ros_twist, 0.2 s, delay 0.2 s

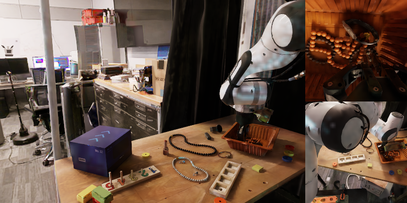R 469 -414 24, -1 0 -100, -18 98 0, 14. Camera 128 478 466, 70 -67 -25, -69 -72 -3

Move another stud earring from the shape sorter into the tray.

twist: {linear: {x: 0.000, y: 0.000, z: 0.000}, angular: {x: 0.00, y: 0.00, z: 0.00}}
gripper: {position: 0.014}
